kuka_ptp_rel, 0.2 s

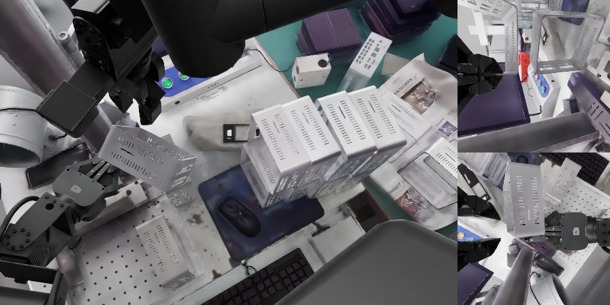R joints 60 -162 -75 -98 -37 44 63, 480 51 315, 14 13 -98, 85 50 18, 34. L joints -13 55 -22 -125 -137 -28 19, 477 93 219, 55 -76 -35, 83 55 9, 3. Camera 157 50 811, 33 -19 -93, -49 -87 0

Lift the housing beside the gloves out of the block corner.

R: GRIP(34.1)
L: PTP_REL {A1 -1.96, A2 -0.97, A3 -2.38, A4 1.13, A5 -3.69, A6 1.57, A7 1.44}
L: GRIP(0.0)
